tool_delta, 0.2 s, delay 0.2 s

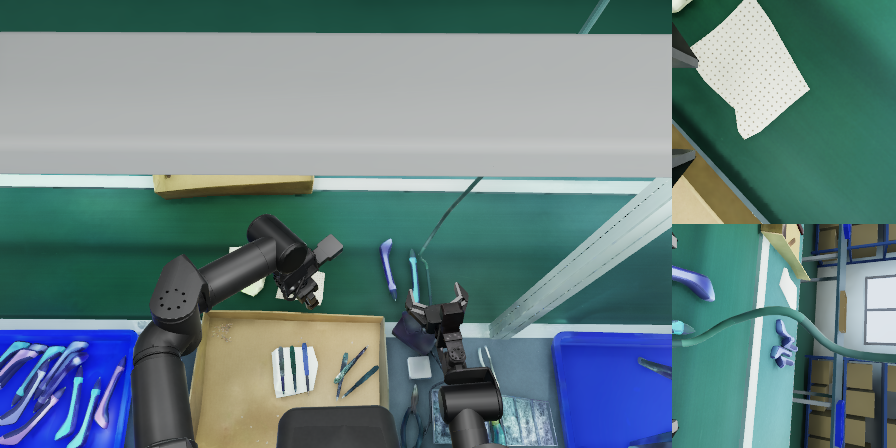R 231 1231 394, -13 27 95, 99 -2 14, 107. L -92 1282 382, 1 100 0, 68 -1 -73, 62. Camera 1356, 0 91 41, 100 0 0

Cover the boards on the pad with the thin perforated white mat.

L532474519501499536518
